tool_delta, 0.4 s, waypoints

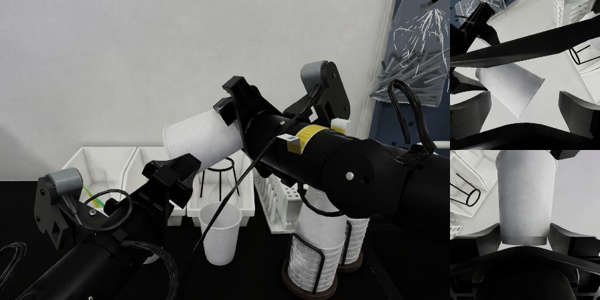R 18 154 392, -47 14 87, -51 -85 -14, 66. L -59 209 315, 38 -4 92, -44 87 22, 85. Camera 488, 1 44 90, 100 -2 0

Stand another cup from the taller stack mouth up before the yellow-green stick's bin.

R527496494491493530498 L501490503496501470501
